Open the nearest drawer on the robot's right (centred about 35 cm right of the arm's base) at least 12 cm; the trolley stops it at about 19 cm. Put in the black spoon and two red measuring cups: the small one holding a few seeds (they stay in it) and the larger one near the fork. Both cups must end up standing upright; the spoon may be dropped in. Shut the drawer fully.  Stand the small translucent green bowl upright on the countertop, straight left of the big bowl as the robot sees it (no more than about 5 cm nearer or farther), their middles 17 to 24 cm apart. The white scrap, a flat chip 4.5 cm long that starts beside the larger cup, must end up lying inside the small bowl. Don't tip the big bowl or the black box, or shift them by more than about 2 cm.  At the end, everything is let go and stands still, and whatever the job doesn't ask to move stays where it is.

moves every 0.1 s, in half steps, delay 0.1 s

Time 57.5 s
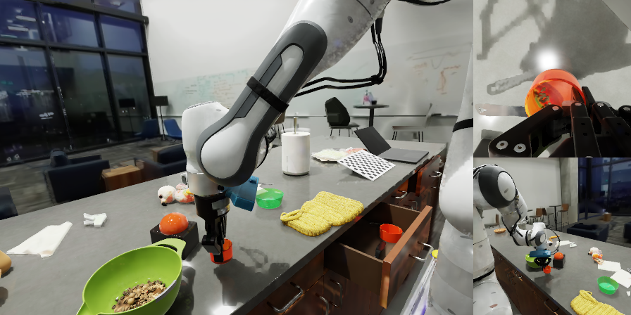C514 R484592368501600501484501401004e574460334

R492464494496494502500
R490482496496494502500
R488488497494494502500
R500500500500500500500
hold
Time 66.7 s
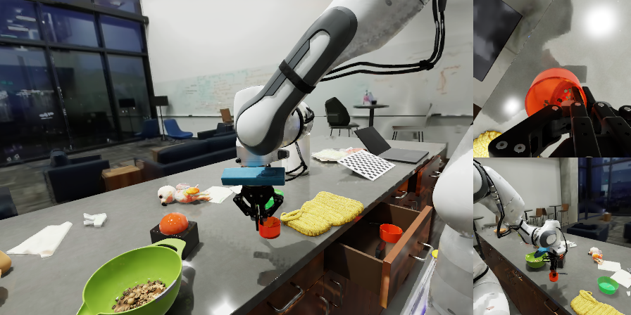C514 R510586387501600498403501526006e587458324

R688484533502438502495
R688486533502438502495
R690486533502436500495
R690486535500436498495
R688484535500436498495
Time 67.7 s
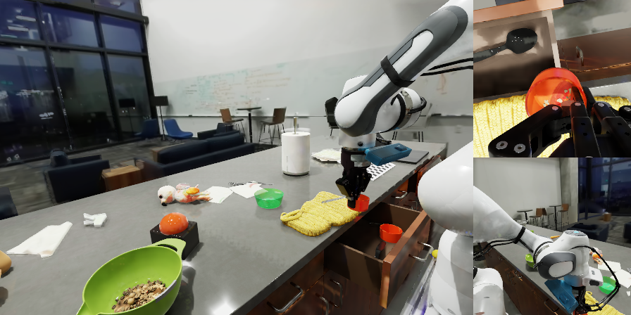C514 R582583406498600502415500447006e609463302

R678488584496438494495
R677492602494438492495
R674496618494438490495
R668504632493440488495
R661512644493442486495
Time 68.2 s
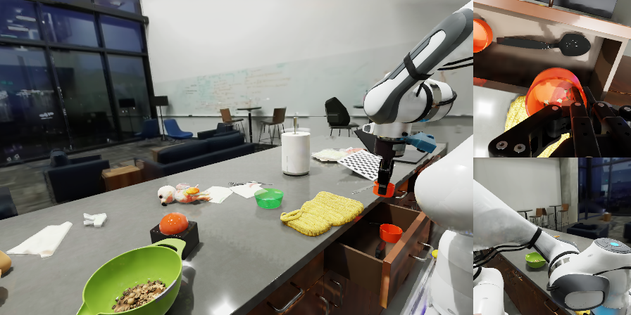C514 R611581420495600504441500419006e611461312

R630552628491454486495
R605588607491464486495
R574620573491476484495
R554636547493486482495
R543640530493492482495
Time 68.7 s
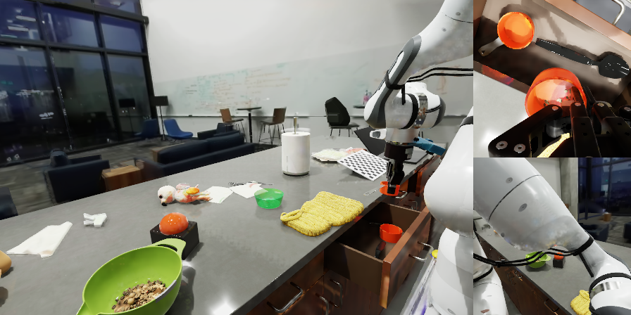C514 R627592436494600503462500407006e604459340

R537636522493494484495
R533630518495504486495
R531626517495514488495
R531604515496528490495
R531584515496538492495
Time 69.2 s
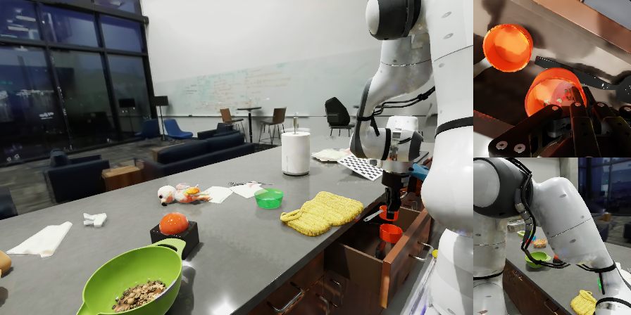C514 R629616436498600501458500409006e590466366

R527562517498544494495
R523550519500548496495
R519544517500550496495
R517544515500552496495
R515540515500546496495
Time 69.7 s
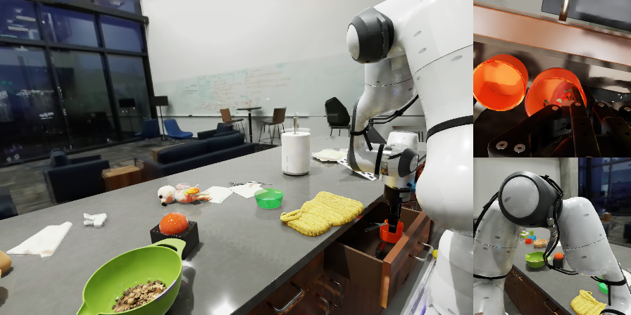C514 R631627435498600500435499424006e587473377

R515538517498540494495
R515526519498528494495
R513518521500516494495
R511510521500508496495
R511506520500506496495
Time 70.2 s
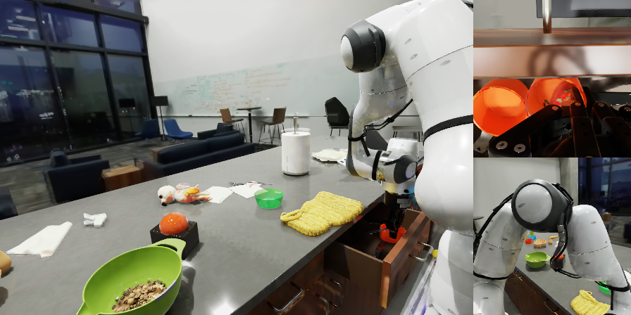C514 R632632434499600499422499438006e586476381

R511504520
R511504520
R509504516
R506504510
R504504504
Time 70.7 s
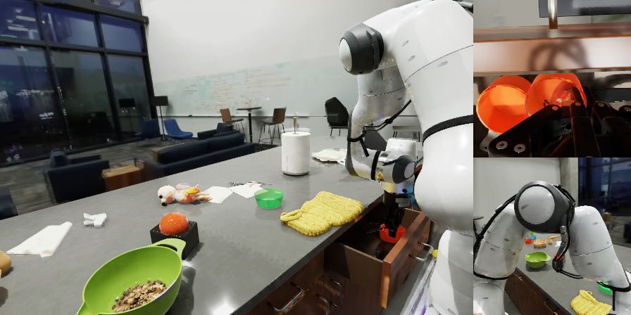C514 R633632437500600500420500440006e586477382

hold
hold
hold
hold
hold
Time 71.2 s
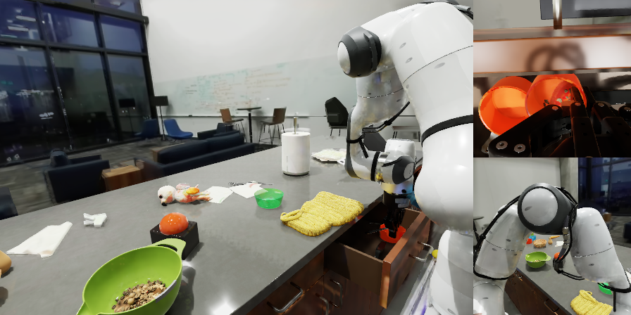C514 R633633437501600499420500440006e585478383

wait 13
R498500496
R500500496
hold
hold
hold
hold
R498512494
R496524490
R498538490
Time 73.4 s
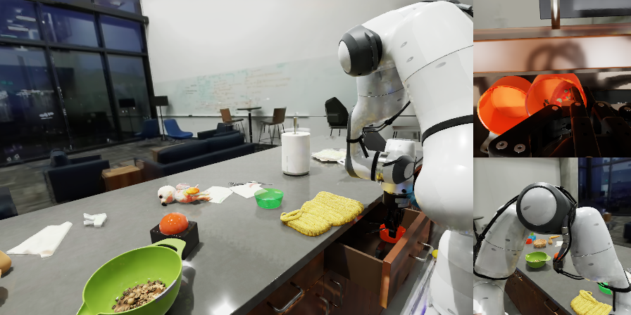C514 R633633437500600499420500440006e586478383

R502546496
R510552500
R514558503
R516560507502496496495
R517560511502496496495
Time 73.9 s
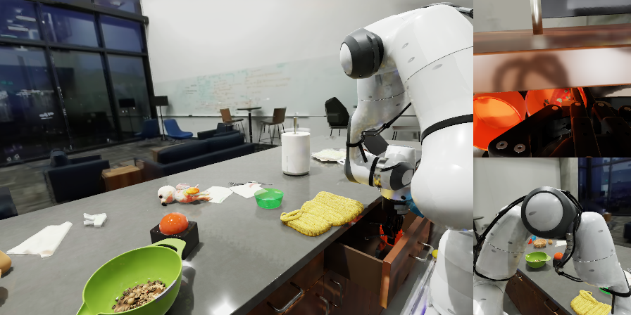C514 R630638434498600498419498441006e588480386

R519548513504496496495
R519538513504496494495
R517528513502496494495
R515522513
R515518511
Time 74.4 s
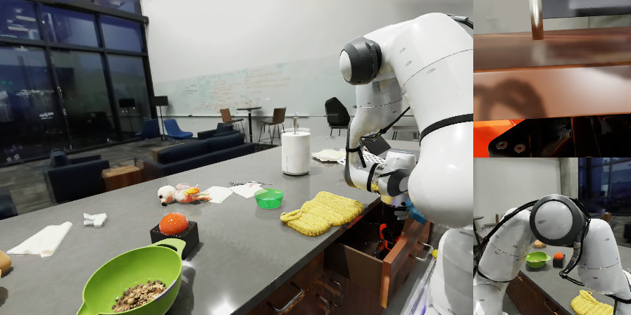C514 R631642434499600499420498441006e589483389

R513518511
R512518507
R508514506
R504510502
hold
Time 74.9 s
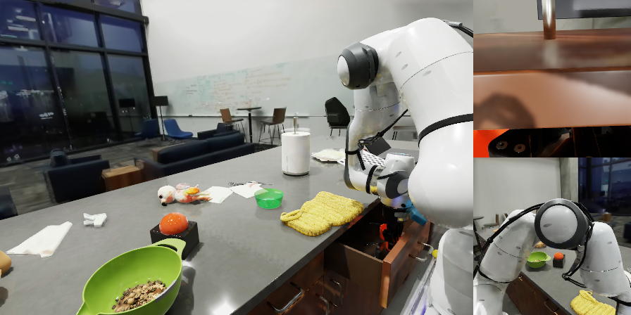C514 R633645436501600499420500440006e589485391

hold
hold
hold
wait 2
R498500498500500502527
R498500498500500502527
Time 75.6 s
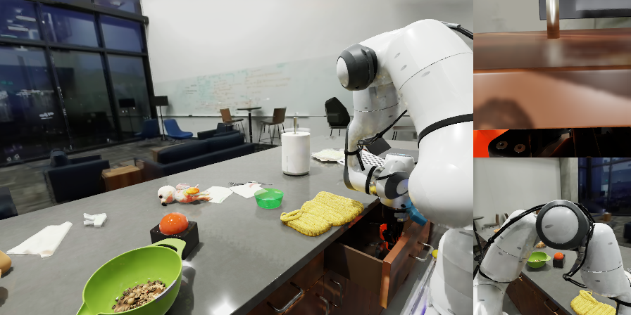C514 R633645436501600499420500439006e588486391

R498500498500500502526
R500498500500502502516
R502496502502502502507
R502494502
R502494502
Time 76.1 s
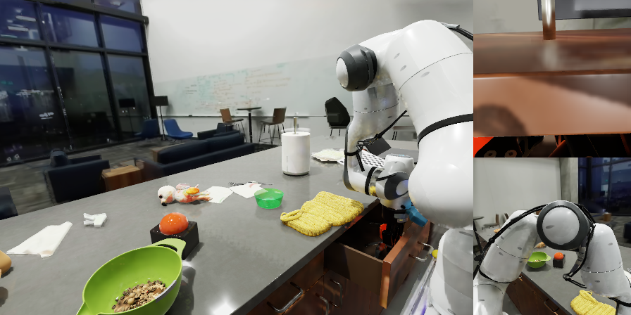C514 R632646435501600499420500440033e588486392

R500494502
R498494502
R498494502
R498494502
R498494502
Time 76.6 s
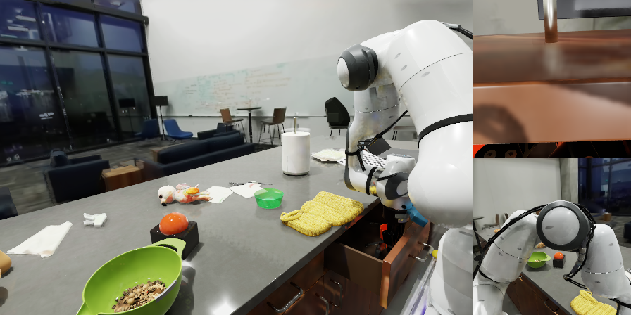C514 R633645435500600500420500440033e589486391

R498472502
R498452500
R498422500
R496400494
R486368497
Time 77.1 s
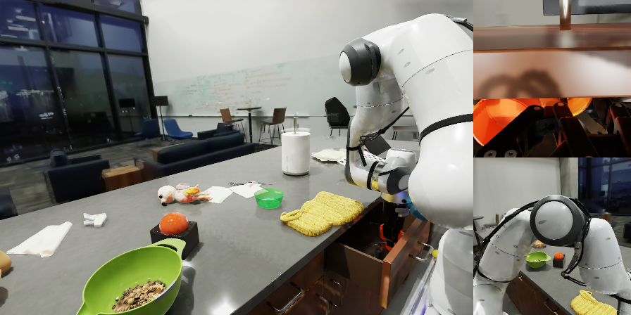C514 R634639438501600502421502439033e589482387

R478344499494504500500
R472336499494504502500
R466336498496506504500
R469370489496506504500
R475404483496506504500
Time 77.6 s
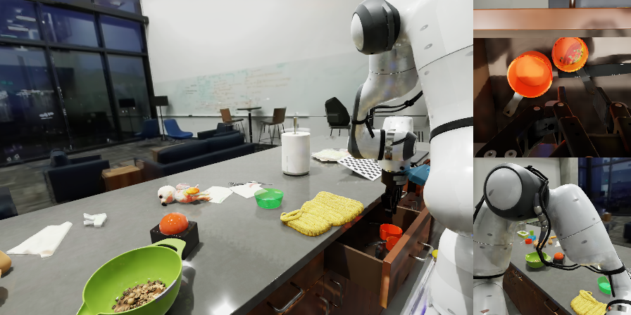C514 R633612443502600501422502437033e587468370

R481448479496506502500
R487478479494506500500
R491496480494506498500
R495502482494506496500
R497504486494506496500
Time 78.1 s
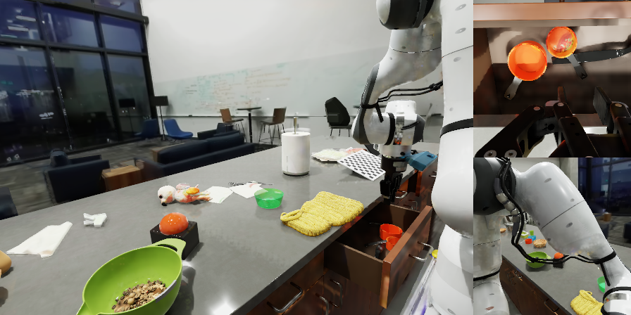C514 R631602443499600503422501438033e592462358

R499502488494504496500
R500500490494504496500
R500500494
hold
hold
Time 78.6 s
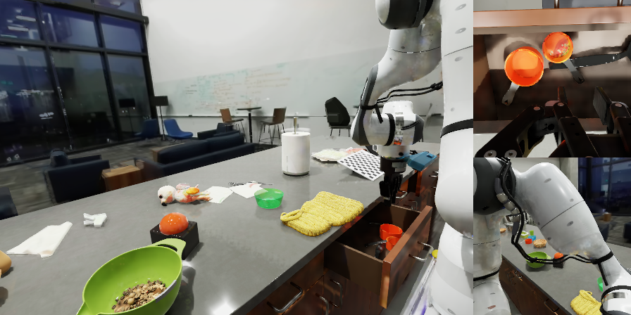C514 R630602441501600500421500439033e592462358

hold
hold
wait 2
R532500490504504502493
R563502479506506506493
R610504459510512510483
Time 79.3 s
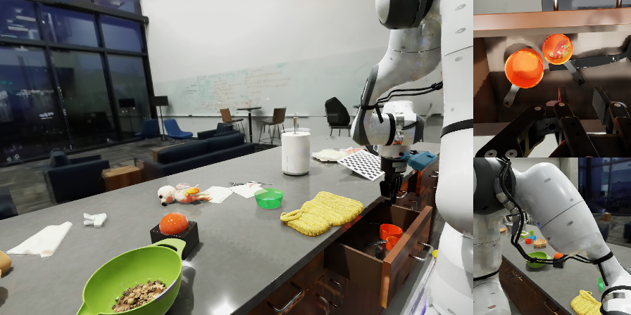C514 R632602440501600499419500441029e593462358

R645508443515514513489
R665524438519514515479
R669540438521514515489
R636592459519512515487
R601638485517510513500
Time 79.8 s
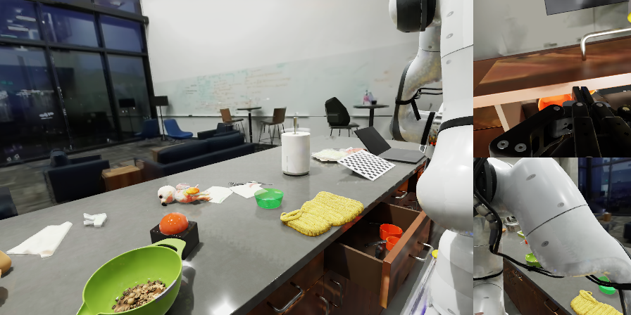C514 R658604429491599510413497451003e600464361

R561682509513506511500
R537714520508502510500
R514708533509500512500
R502692546513500513500
R485640561517500513500
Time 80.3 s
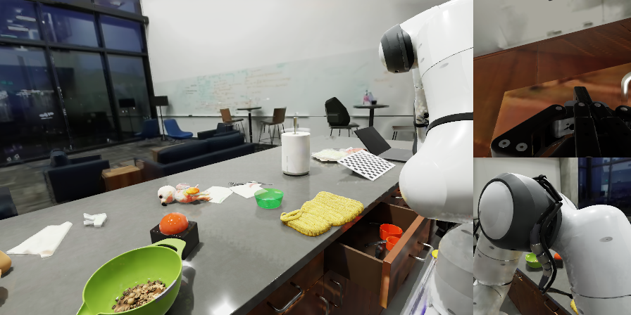C514 R666631428482596520410493457000e609478382

R473592573519500513500
R458550584523498513500
R446526593525498513500
R435514599525500515500
R421510610527500517500
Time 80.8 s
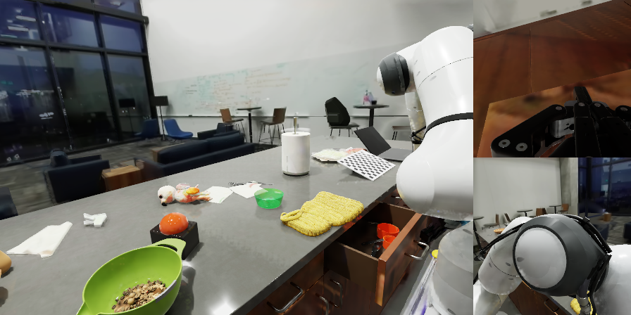C514 R659645439474593528411489456000e614490392

R415510616527498517500
R414510618527498519500
R415510614527498519500
R419512612527500519500
R430514595523500515500
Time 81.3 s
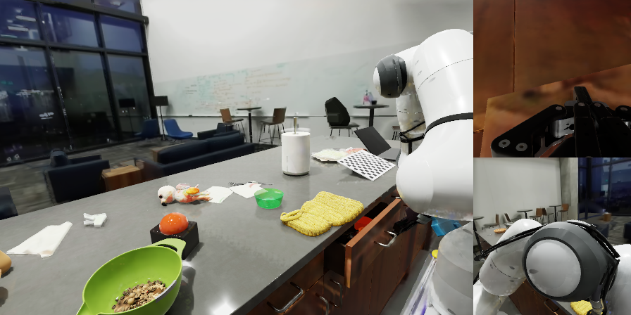C514 R644645458465585539412485454000e613492394

R442514583519500511500
R455514566514500505500
R465516556510502504500
R468516548508502502500
R470518543506502500500
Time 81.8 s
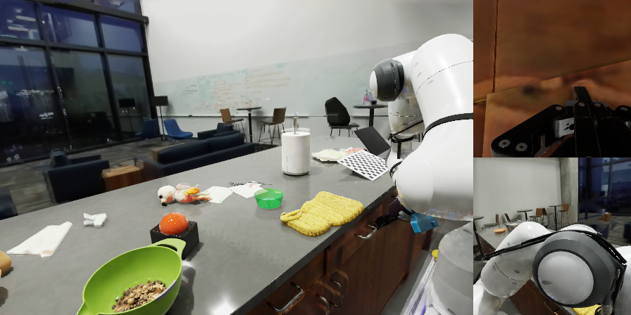C514 R635644470460580544414483453000e612495396

R478518533
R485518525
R491520518
R495520512
R495520512
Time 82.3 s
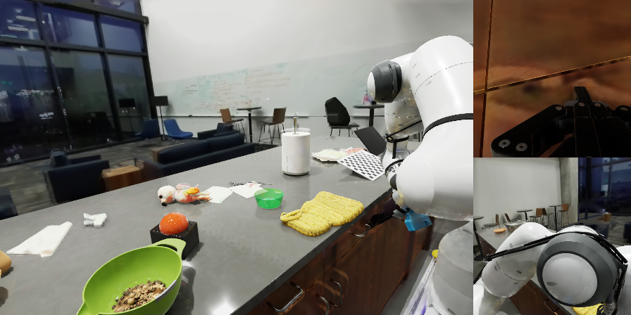C514 R632644473459579545414484452000e611496397

R494518510
R492514510
R492510510
R492508510
R487508515
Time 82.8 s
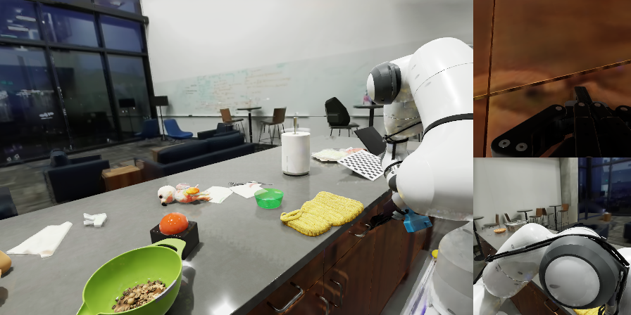C514 R632646473461580546413484454000e611497397

R481506521
R481506521
R481504521
R481502521
R481502521
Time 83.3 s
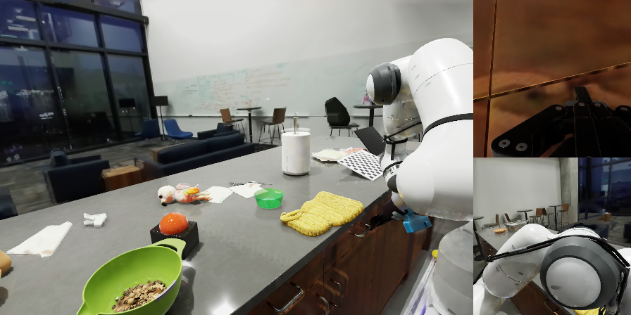C514 R633646474462580546413484454000e611497397

R481502521
R481502521
R481502521
R481502521
R500492494498498498500
R519482469492498494500
R551462428483498485500
R581440388473498477500
R574390378467500474500
R551344385465502474500
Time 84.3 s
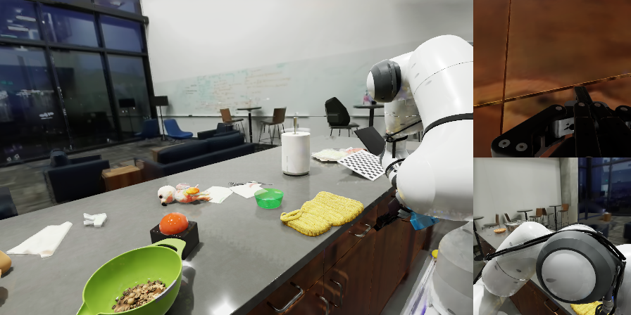C514 R640644468467586539412488453000e610493395

R514308407467504474500
R486292425469504475500
R465292434471504477500
R457298436471504477500
R422332452475498481514
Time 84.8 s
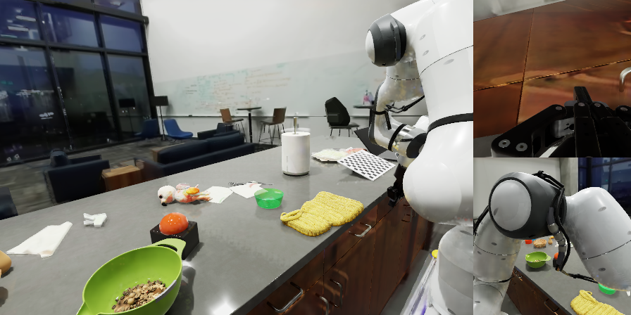C514 R645610461484597520411495454000e599473378

R386362467479494485500
R353414489484488491507
R338456504486484493500
R334484514488480495500
R339498524488478493505
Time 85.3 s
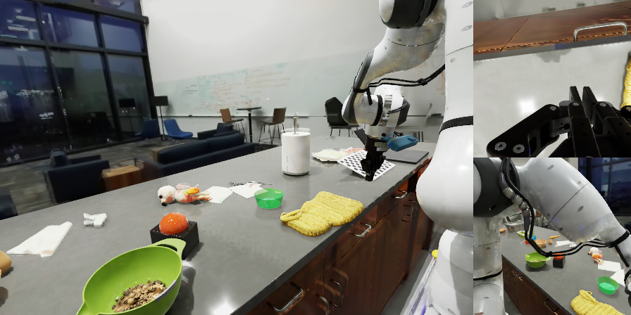C514 R620587465493599512416500446009e593463360

R345498533488478493509
R352496543488478491508
R356498549488478491508
R358500555489478488505
R361500557489478486509
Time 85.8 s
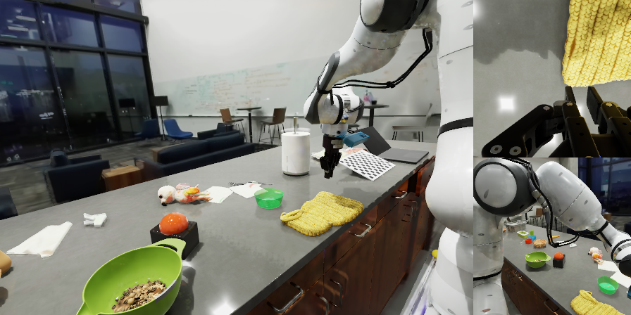C514 R588584473493599508425500434019e586464362

R361502561487478487505
R361500563487478487508
R361500569487478487505
R373508568489480486507
R383516568489482486500
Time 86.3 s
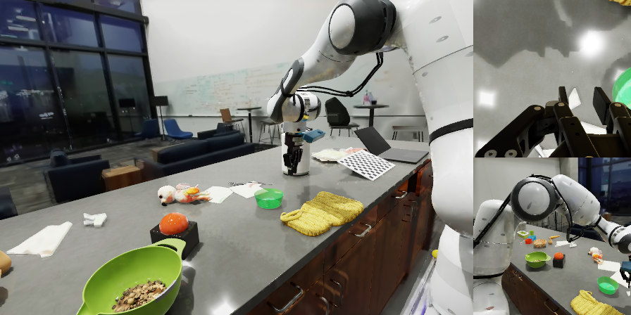C514 R551582485494600504439500421033e573472372

R428536551491488486500
R470550537493494486500
R505544522493498488500
R525528511494502490500
R530510505496502492500
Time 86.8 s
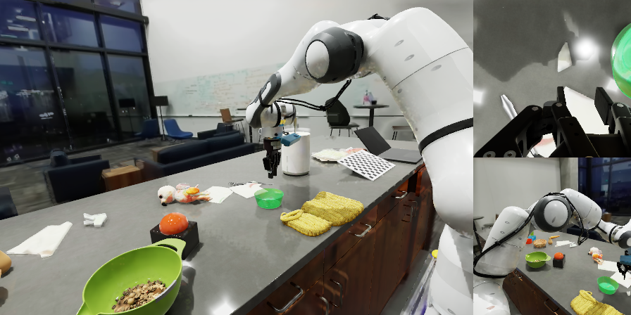C514 R534587492497600502446500416036e565482381

R530500501496504492500
R532498496496504492500
R532500494496502492500
R528502497496502494500
R518502497
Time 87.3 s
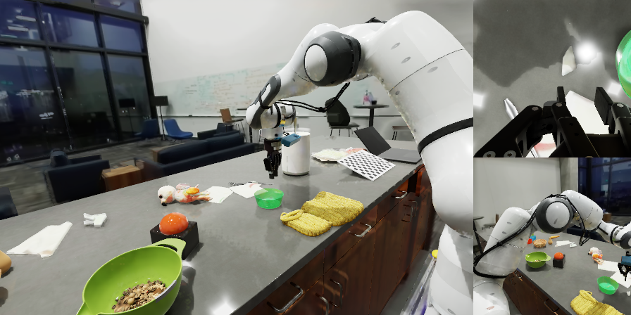C514 R536588493499600501446500416036e565483382

R508500498
hold
hold
hold
hold
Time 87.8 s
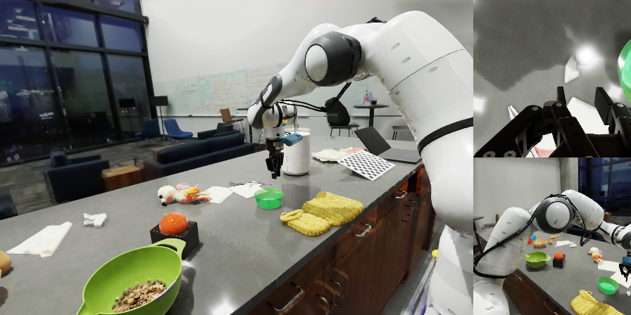C514 R538588493500600499445500417036e565484383

R498530498
R500560496
R500584498
R498596500502502502500
R496586500
R496570500504502504500
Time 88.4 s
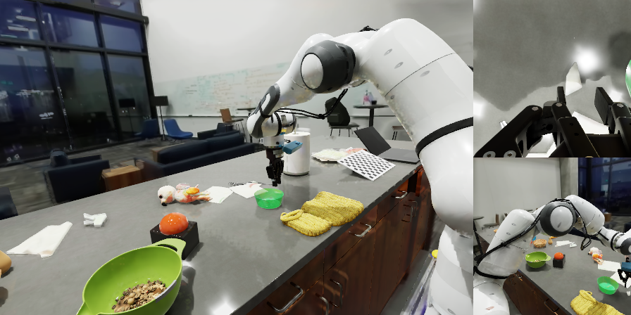C514 R538596492503600498445500416036e564487385

R496552502504502506500
R494540502504502508500
R494526502504502508500
R494516500504502508500
R496514500502502508500
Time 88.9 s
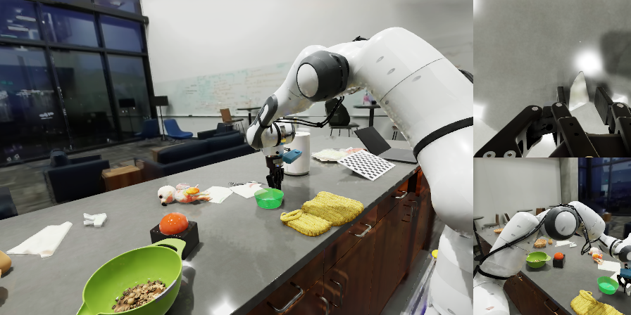C514 R538606492504600498445501416036e562491387

R496514500502502508500
R496514498502502508500
R496514498502502508500
R496514498502502506500
R496514498502500506500
R496514498502500506500
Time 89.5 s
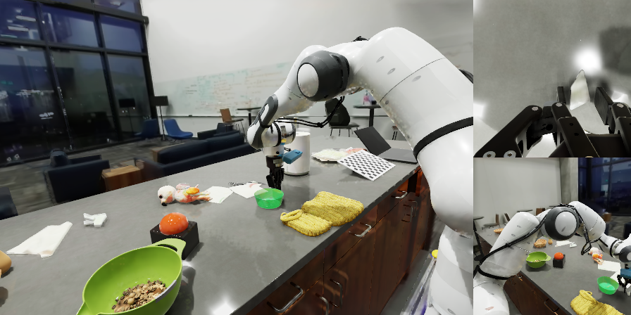C514 R538606492503600498444500417036e562491387

R496508496502500506500
R498502494
R500502494502500504465
R500502494502498504465
R500502492502498502467
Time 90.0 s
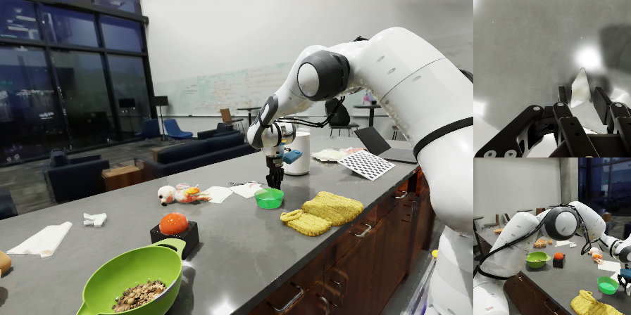C514 R538606493502600499444500417028e562490387

R502498490500498502477
R502498490500500502481
R504498490500500502481
R504498490500500502481
R502498490
R504498490
R504498490
R504498490
R502480492
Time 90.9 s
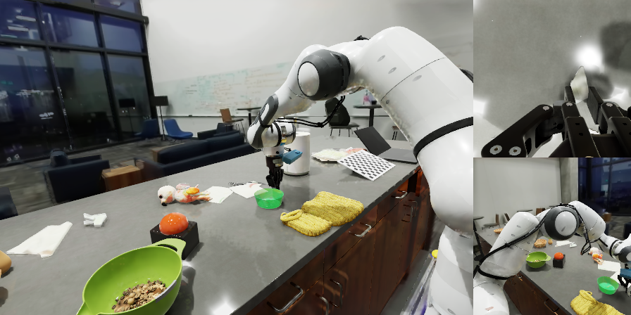C514 R537606493501600500444500417019e562490387

R502460492
R500430496
R498402498
R500402496
R504412496
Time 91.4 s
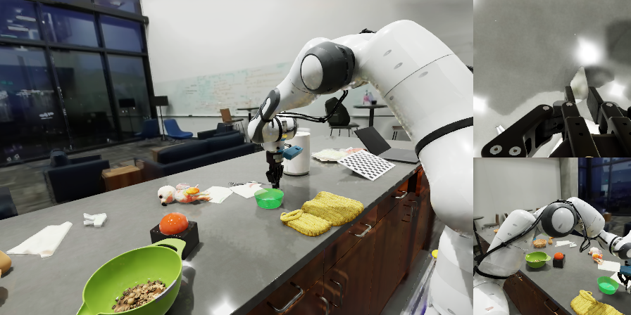C514 R537599492499600500444500417019e564487385

R508442498
R512468499498498494490
R512484501498498494490
R512490501498498494490
R512490501498498494490
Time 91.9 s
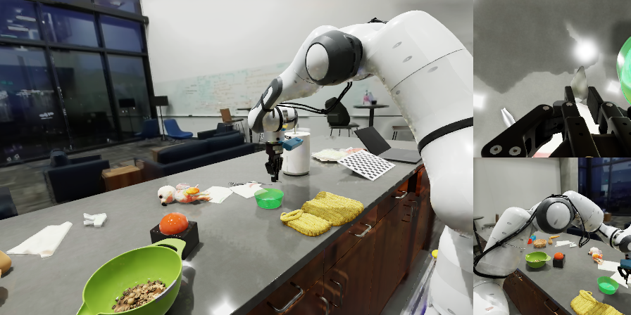C514 R536591492498600500444499417019e566483382

R510488502498498494490
R508488504
R504488506
R502490506
R500494506
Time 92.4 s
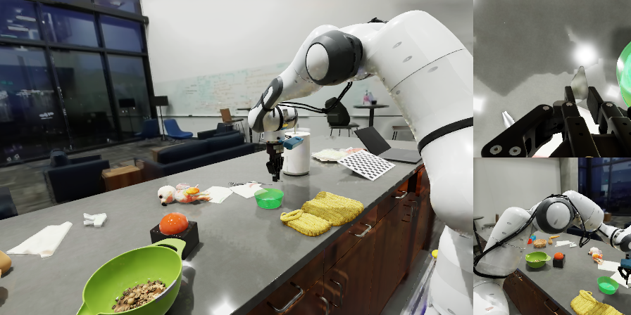C514 R538591491500600499445499417019e566483382

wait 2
R498504502
R498504500
R498504500
R498504500
R498504502
R498504502
R500504502
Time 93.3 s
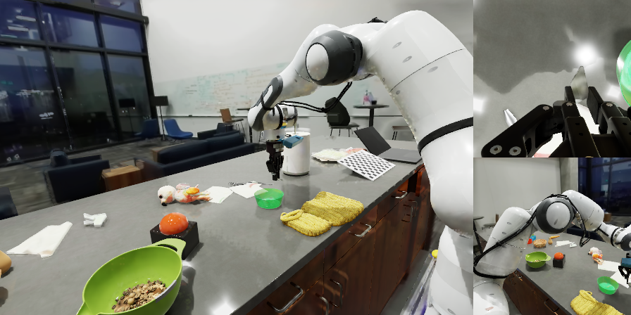C514 R538590492500600499444499417019e566483382

hold
hold
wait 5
R487492477502508500490
R476484453502516500490
R456470414500526500490
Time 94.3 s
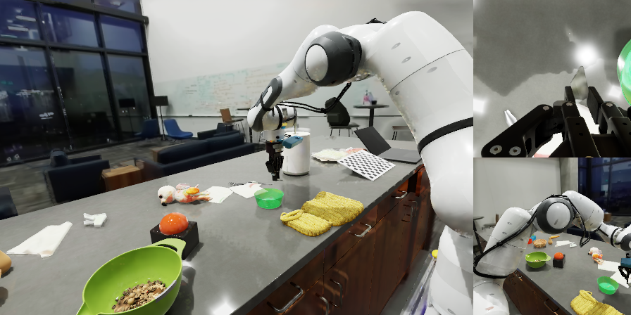C514 R537590492501600499443500418019e565483382

R444456379500534500490
R443454363502536502490
R449458358502536504490
R473484387502526504490
R494510420502516504490
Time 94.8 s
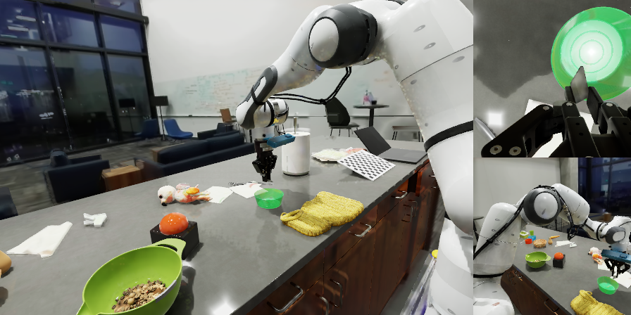C514 R525585475502600499427501431019e563476372

R510516451502510504490
R517514471502506504490
R513506481
R507498484
R503494484
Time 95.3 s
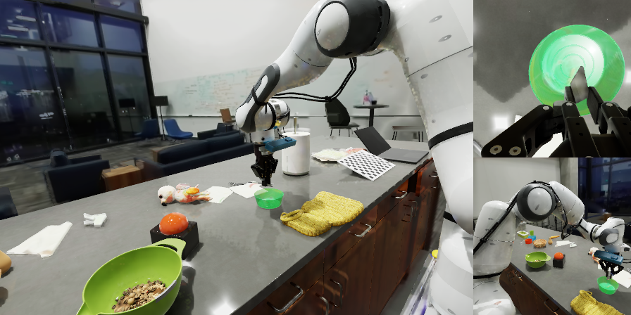C514 R524587469502600499424501435019e565473368

R503494484
R503494484
R501496486
R500498490
R496500494
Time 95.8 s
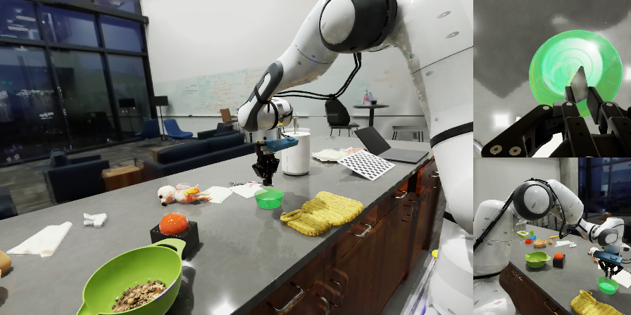C514 R525586467501600500423500436019e566471366

R496502498
R496504502
R498502504
R498502504
R500502504
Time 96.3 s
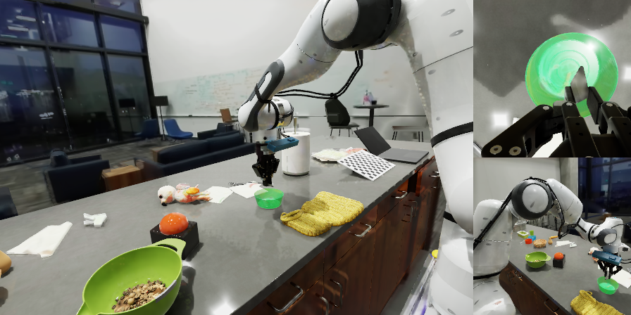C514 R525586466500600500423500436019e566471366

R500502504
R500502504
R500502504
R500502504
R500502504
R498502504
R498502504
R498502504
R498502504
R498500504
R498500504
R500528504
R504556504
R506578502
R506588500
R504580496
